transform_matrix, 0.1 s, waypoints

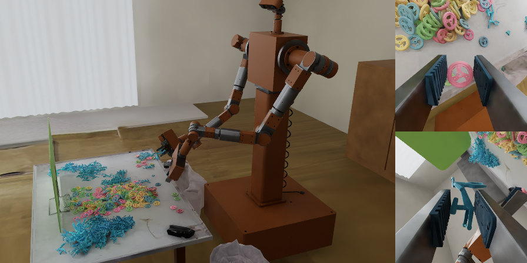R 600 -38 178, 73 69 5, -41 49 -77, 24. L 601 99 102, 28 -45 -85, -38 -86 33, 29. Camera 1023 1679 930, -32 -88 -34, -94 34 0
right matrix: 0.552 -0.410 0.726 0.600 -0.540 0.487 0.686 -0.038 -0.635 -0.771 0.048 0.178; gripper: 0.024
left matrix: 0.883 -0.378 0.278 0.601 -0.230 -0.865 -0.447 0.099 0.409 0.330 -0.851 0.102; gripper: 0.029

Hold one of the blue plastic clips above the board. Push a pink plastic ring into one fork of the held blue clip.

right matrix: 0.556 -0.407 0.725 0.600 -0.539 0.488 0.687 -0.038 -0.633 -0.772 0.052 0.178; gripper: 0.000
left matrix: 0.994 -0.088 0.067 0.566 -0.010 -0.678 -0.735 -0.005 0.110 0.730 -0.675 0.237; gripper: 0.000
